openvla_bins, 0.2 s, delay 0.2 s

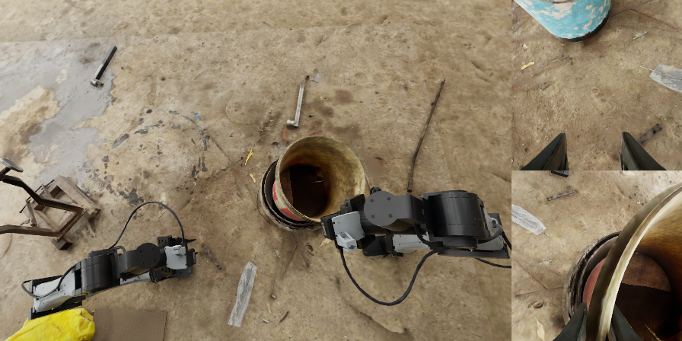R 171 121 554, -62 20 76, -24 -97 5, 13. L -191 230 699, 67 -2 75, 18 98 -13, 35. Camera 1005, -8 -35 -93

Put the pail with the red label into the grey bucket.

124 130 141 126 134 125 0 128 128 128 128 128 128 93
